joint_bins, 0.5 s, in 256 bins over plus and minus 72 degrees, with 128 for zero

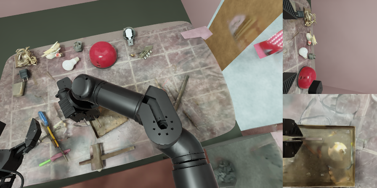R joints -84 -7 95 -56 -157 53 -66, 473 26 55, 0 0 -100, 30 -96 0, 10. L joints 7 8 14 -156 14 69 -10, 481 228 246, 95 -16 -26, -16 -99 2, 108. Camera 275 -156 774, 33 -8 -94, -24 -97 0

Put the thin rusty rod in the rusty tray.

131 130 129 132 134 128 134 0 128 128 128 128 128 128 128 255
